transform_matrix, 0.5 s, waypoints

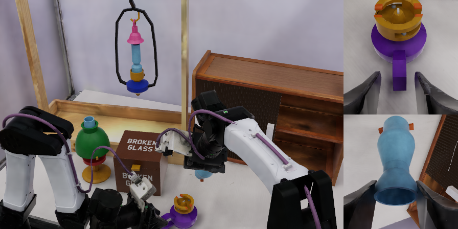R 232 -156 214, 43 33 -84, 84 19 51, 43. L 149 -40 57, 75 -63 -22, -65 -76 0, 37. Camera -545 -301 884, 79 26 -55, 31 -95 0
right matrix: -0.331 0.837 0.435 0.232 0.923 0.192 0.333 -0.156 0.196 0.512 -0.837 0.214; gripper: 0.043
left matrix: 0.164 -0.645 0.746 0.149 -0.141 -0.764 -0.630 -0.040 0.976 -0.002 -0.216 0.057; gripper: 0.037

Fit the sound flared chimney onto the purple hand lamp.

right matrix: -0.680 0.716 0.161 0.196 0.733 0.670 0.119 -0.108 -0.023 0.199 -0.980 0.222; gripper: 0.022
left matrix: 0.163 -0.644 0.747 0.149 -0.141 -0.765 -0.629 -0.040 0.976 -0.002 -0.216 0.058; gripper: 0.036
